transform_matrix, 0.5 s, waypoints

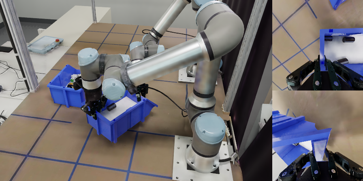R 320 86 89, -22 68 -69, -46 -70 -54, 42. L 487 336 171, 0 0 -100, -56 -83 0, 17. Camera 177 1078 901, 14 -79 -60, -98 -17 0
right matrix: 0.859 -0.462 -0.221 0.320 -0.201 -0.701 0.684 0.086 -0.472 -0.543 -0.695 0.089; gripper: 0.042
left matrix: 0.830 -0.558 0.001 0.487 -0.558 -0.830 -0.004 0.336 0.003 0.003 -1.000 0.171; gripper: 0.017

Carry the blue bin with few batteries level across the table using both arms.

right matrix: 0.858 -0.462 -0.224 0.318 -0.198 -0.700 0.686 0.089 -0.474 -0.544 -0.692 0.081; gripper: 0.002
left matrix: 0.831 -0.556 -0.002 0.487 -0.556 -0.831 -0.002 0.339 -0.001 0.003 -1.000 0.161; gripper: 0.000
